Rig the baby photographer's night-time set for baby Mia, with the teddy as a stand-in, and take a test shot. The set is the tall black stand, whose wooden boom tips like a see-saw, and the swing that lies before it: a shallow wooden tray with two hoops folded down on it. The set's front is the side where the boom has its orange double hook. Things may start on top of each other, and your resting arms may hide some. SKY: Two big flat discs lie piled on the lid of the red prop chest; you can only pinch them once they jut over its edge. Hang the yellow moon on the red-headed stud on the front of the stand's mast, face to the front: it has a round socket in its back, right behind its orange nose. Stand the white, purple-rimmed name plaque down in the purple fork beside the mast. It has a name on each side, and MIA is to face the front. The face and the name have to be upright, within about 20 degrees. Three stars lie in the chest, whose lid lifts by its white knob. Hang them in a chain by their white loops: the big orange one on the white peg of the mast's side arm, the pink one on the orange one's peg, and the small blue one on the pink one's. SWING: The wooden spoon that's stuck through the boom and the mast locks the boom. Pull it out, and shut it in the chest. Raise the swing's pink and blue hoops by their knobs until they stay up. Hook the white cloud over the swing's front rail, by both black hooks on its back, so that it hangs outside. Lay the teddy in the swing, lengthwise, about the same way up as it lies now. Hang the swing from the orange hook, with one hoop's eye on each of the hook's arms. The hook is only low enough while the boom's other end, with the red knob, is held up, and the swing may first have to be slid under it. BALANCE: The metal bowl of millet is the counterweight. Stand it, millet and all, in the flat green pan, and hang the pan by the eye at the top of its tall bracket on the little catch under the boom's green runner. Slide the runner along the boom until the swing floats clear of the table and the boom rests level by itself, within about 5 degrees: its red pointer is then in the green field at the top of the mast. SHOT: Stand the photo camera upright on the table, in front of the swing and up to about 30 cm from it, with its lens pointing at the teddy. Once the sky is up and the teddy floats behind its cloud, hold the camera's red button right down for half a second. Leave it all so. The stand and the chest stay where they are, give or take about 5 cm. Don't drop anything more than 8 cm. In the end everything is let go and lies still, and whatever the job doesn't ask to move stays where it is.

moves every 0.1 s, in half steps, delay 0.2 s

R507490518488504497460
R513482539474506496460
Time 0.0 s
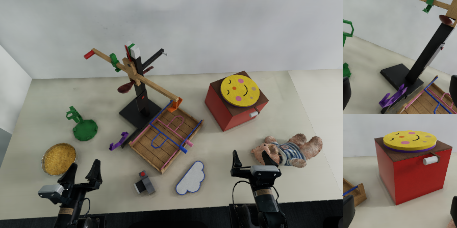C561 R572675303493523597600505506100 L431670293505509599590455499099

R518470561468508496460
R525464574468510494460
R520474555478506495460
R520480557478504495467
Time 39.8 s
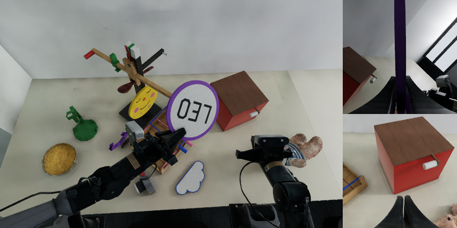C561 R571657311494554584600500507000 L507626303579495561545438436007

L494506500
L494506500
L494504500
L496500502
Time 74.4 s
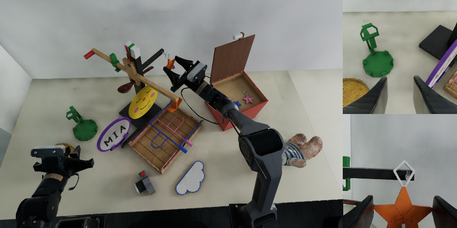C561 R503646383420479557559496581060 L423660302494553585600503505024

R499506508
R500504506
hold
R498500502
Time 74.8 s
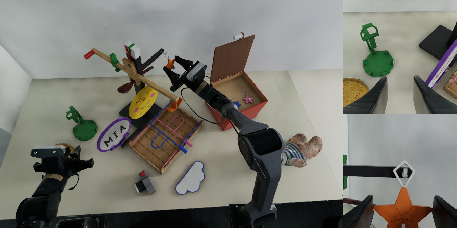C561 R503646384421480558560496580060 L423660302494553585600503505024

hold
R498500502
hold
R498500502
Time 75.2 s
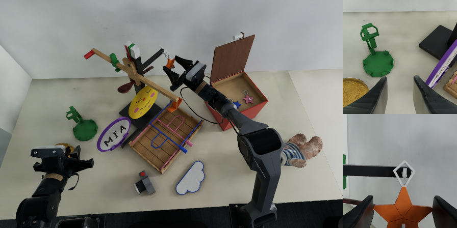C561 R503647384421480558560496580060 L423660302494553585600503505024

hold
R498500502
hold
R498500502
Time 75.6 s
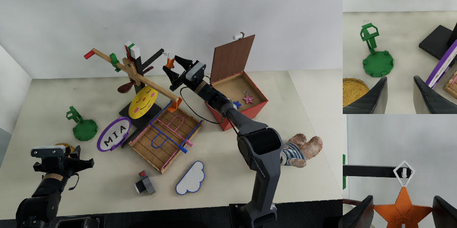C561 R503647385421480558560496580060 L423660302494553585600503505024

hold
R498500502
hold
R498500502
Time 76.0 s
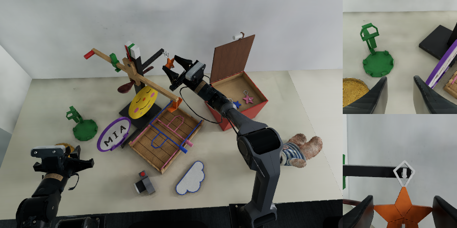C561 R503647385421480558560496580060 L423660302494553585600503505024

R498500502
hold
R498500502
hold
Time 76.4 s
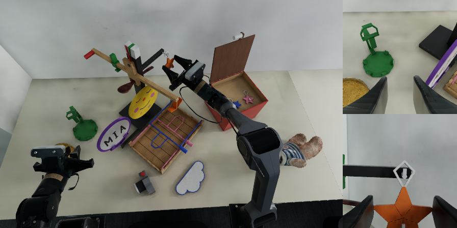C561 R502647385421480558560496580060 L423660302494553585600503505024

R498500502
R498500502
R498500502
hold
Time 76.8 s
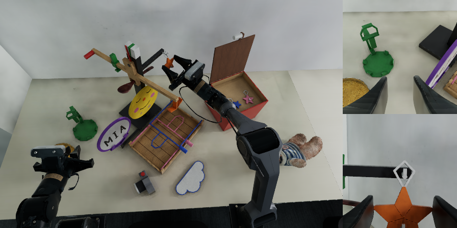C561 R502647385421480558560496580060 L423660302494553585600503505024

R498498502
R496498504
R494498506
R491500507
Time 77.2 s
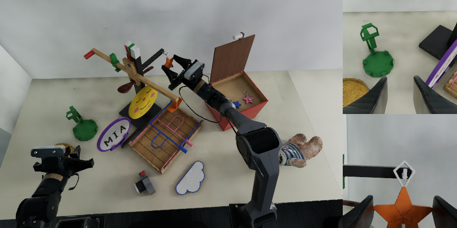C561 R502646386421480558560495580060 L423660302494553585600503505024

R489500507
R494500506
R496500502
hold
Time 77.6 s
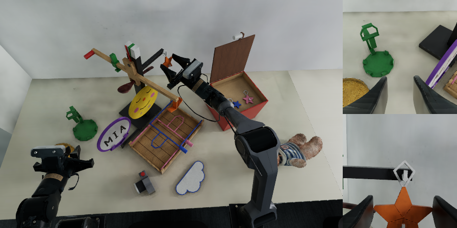C561 R500646387421480558560495580060 L423660302494553585600503505024

hold
R502506500
R502512500500500502490
R504518498
R504520496
R504516494
